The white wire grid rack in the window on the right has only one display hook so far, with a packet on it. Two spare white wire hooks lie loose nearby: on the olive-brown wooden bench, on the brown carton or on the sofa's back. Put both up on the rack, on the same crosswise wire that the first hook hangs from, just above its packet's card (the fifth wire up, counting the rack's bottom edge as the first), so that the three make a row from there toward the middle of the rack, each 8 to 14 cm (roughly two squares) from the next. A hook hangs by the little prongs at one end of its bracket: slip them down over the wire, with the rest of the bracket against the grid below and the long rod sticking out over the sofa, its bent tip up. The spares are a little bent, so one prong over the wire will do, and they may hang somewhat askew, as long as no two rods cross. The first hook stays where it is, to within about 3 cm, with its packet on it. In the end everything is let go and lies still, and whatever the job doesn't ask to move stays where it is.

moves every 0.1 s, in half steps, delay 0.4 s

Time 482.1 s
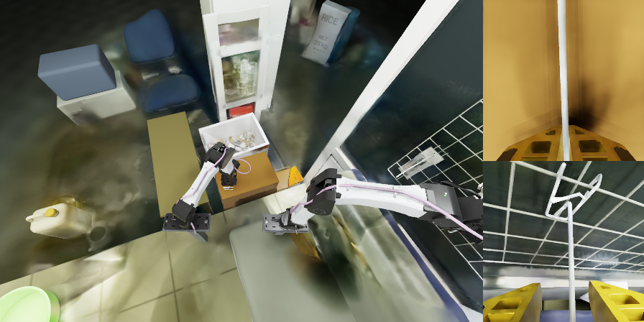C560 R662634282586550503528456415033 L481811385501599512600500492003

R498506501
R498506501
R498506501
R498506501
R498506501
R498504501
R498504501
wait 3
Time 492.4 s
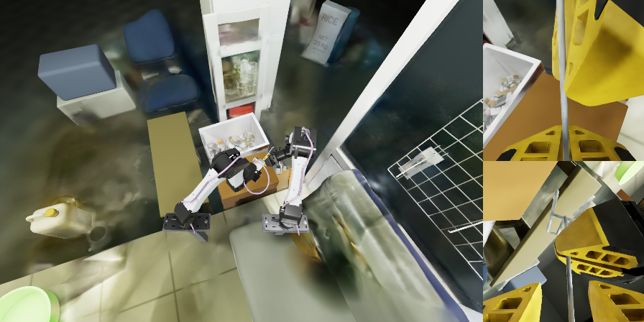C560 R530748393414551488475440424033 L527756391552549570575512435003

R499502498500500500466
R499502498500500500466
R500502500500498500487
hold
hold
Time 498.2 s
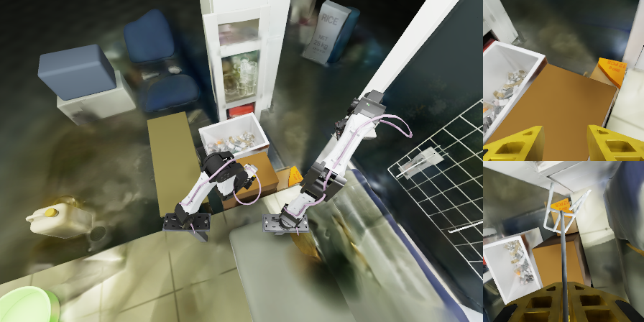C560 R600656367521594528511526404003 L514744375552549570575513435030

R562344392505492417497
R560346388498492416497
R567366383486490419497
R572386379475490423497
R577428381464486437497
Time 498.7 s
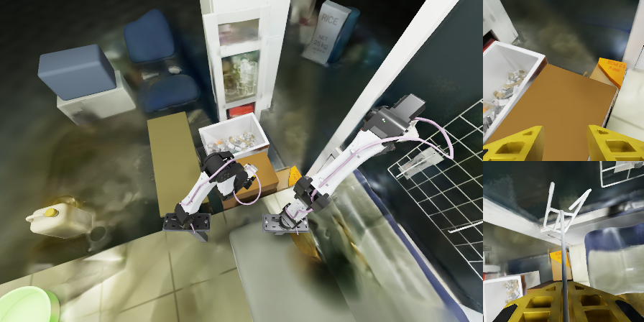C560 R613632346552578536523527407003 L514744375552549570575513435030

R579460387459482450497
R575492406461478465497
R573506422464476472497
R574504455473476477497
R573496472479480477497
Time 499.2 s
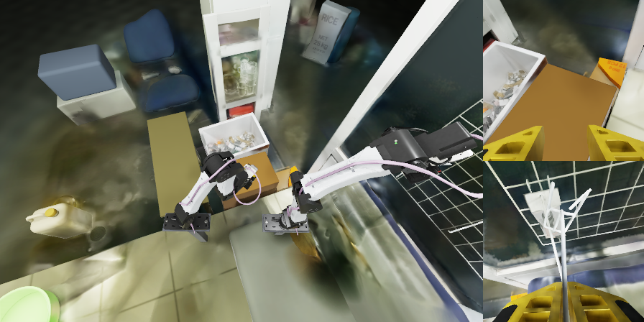C560 R628620317575562523525507403003 L514744375552549570575513435030

R561476495484484474497
R547464508491488474497
R532456508495494474497
R522452506498496475497
R515450504498496475497
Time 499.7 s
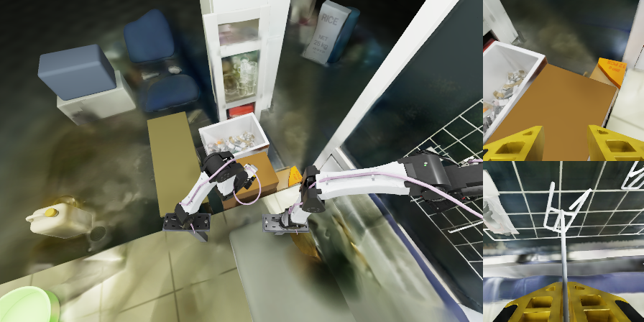C560 R640629303573566519533491406003 L514744375552549570575513435030

R513452505499496477497
R513452505499496477497
R513452505499498477497
R511454504499498478497
R508460503498498481497
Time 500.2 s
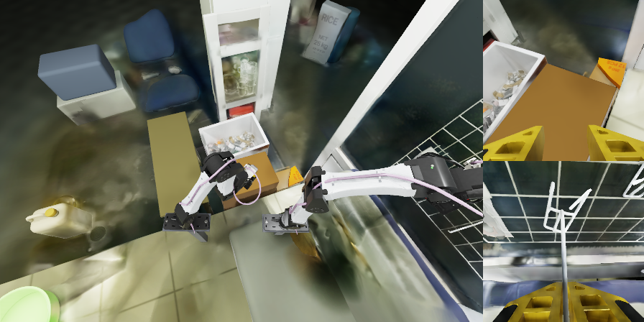C560 R643630302573565519535488407003 L514744375552549570575513435030

R503470503500498485497
R499480503500500491497
R495488502
R494496501
R496502500
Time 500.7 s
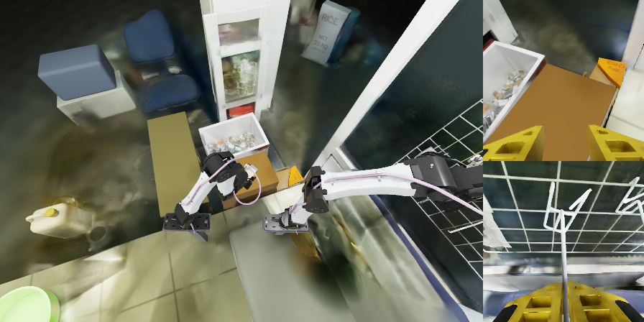C560 R646627303577560519534485407003 L514744375552549570575513435030

R497504499
R497504499
R499504498
R499506498
R499504498
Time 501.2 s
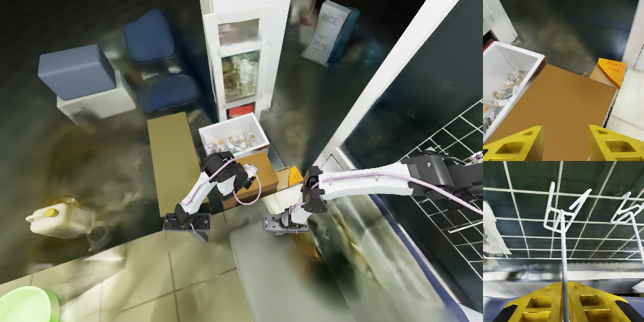C560 R645624303580557520534484407003 L515744375552549570575513435030

R499504498
R497504499
R499504498
R499504498
R500504500
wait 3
R517502508499502498497
R531504517
R543504518497504497497
R552504514496506495497
R554506505496508495497
R551504502498508495497
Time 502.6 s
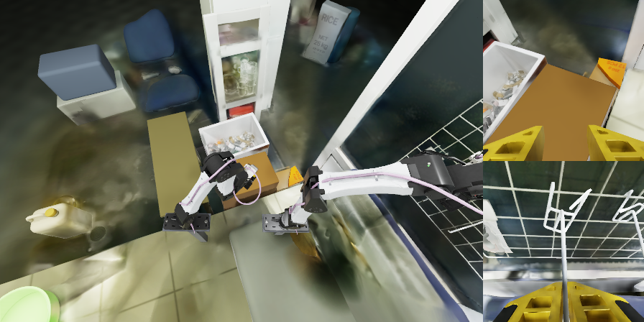C560 R645624304579558520535484408003 L515744375552549570575513435030

R541506499497508493497
R533508496497506493497
R524514496498506495497
R516520493498504496497
R510520493499504494497
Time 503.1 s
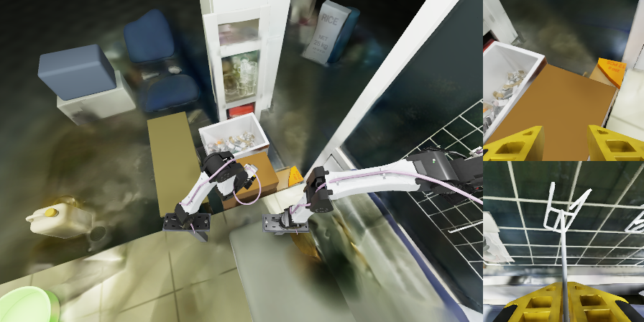C560 R651627308579558519535484408003 L515744375552549570575513435030

R507518495499504492497
R506518493499504492497
R503518492499504492497
R503516492
R502514495
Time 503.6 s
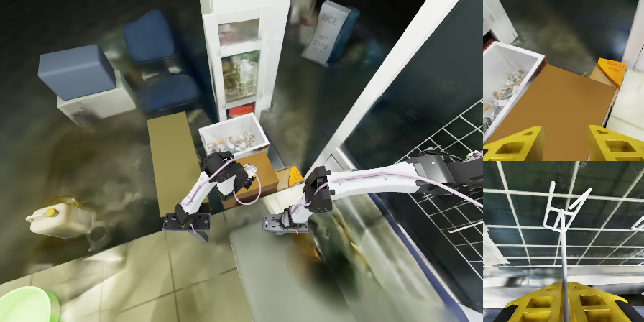C560 R653632308579559518534484407003 L515744375552549570575513435030

R502514495
R502514495
R502514495
R502514495
R502514495
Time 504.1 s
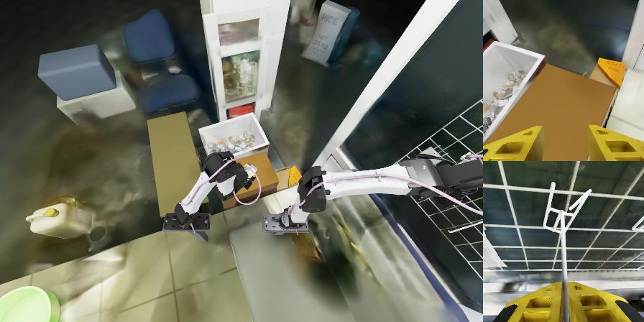C560 R653633308582555518533482407003 L515744375552549570575513435030

R502512495
R503512497
R503512497
R503512497
R503512497
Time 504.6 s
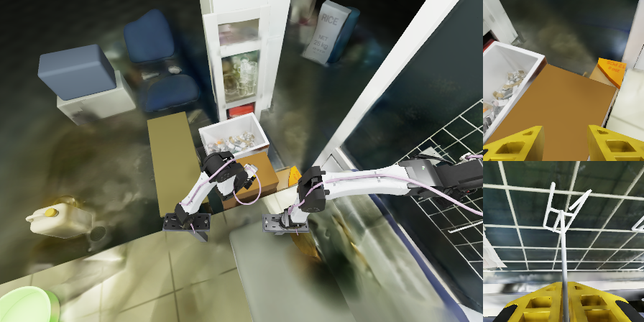C560 R653633308582554518533482407003 L515744375552549570575513435030

R503512497
R503512497
R501506497499500503531
R498500501500500500531
R495490502501498497521
R490468507502496490500
R472444506504494485500
R452420506506492480500
R439404505508490474500
R433388507509488470500
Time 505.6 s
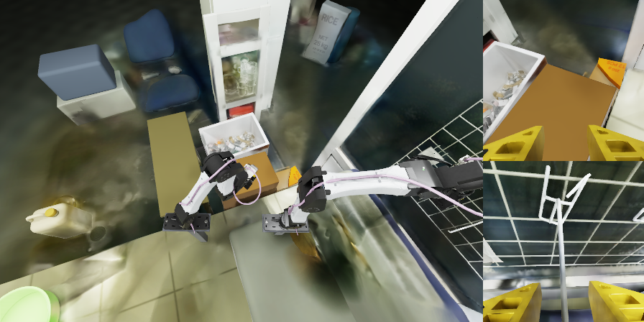C560 R653636307581557516531482407033 L515744375552549570575513435030

R443392514509488470500
R455408517507486475500
R470432517505488482500
R480448515504490485500
R483454516504490485500
R485456515504490485500
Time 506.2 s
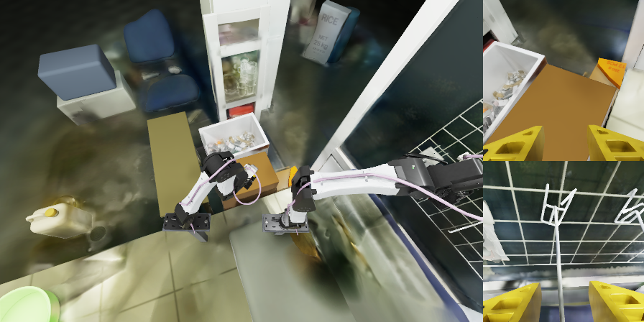C560 R645627305584551517530482406033 L515744375552549570575513435030

R487456515504490485500
R487456515503490486500
R488456512503492486500
R489462509501494487500
R493476505500496491500
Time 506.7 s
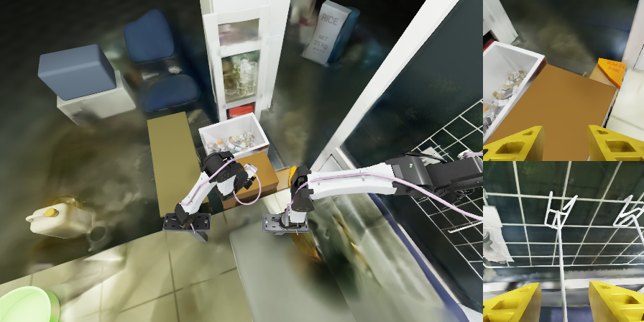C560 R644625306585550519531483406033 L515744375552549570575513435030

R500488500
R506496499
R508502499
R508504499
R506506499
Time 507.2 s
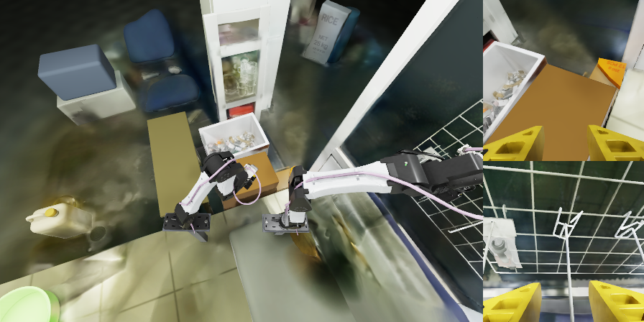C560 R642620308587544523533483407033 L515744375552549570575513435030

R506506499
R506506499
R504506498
R502504499
hold
hold
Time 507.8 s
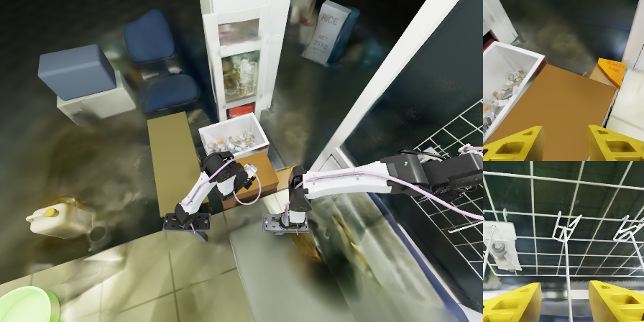C560 R642619308587544523533483407033 L515744375552549570575513435030

hold
hold
hold
hold
hold
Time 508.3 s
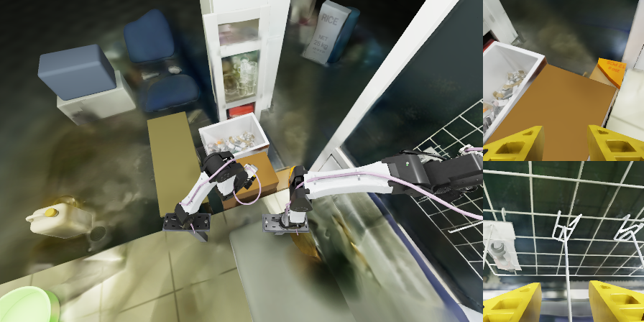C560 R642619308587544523533483407033 L515744375552549570575513435030

hold
hold
hold
hold
hold
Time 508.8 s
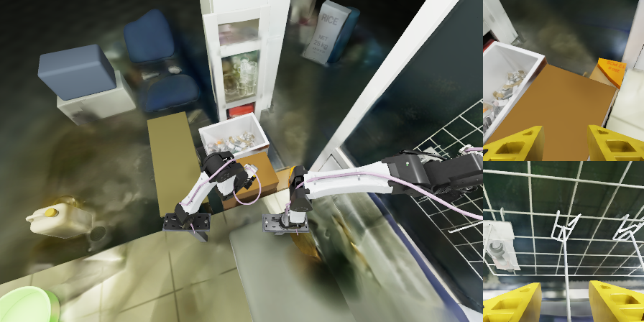C560 R642619307587544523533483407033 L515744375552549570575513435030

done
